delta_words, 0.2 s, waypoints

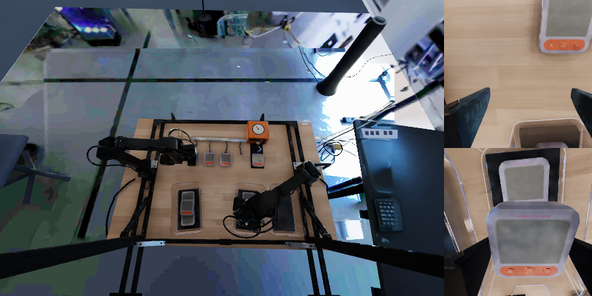R 150 875 68, 2 100 0, -99 1 17, 70. L -224 911 305, -2 100 0, 100 2 -3, 79. Camera 1013, 1 91 41, 100 -1 0

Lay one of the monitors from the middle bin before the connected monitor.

R left 1 up 6 tipaway 0 close 14 L left 1 tipaway 0 open 1
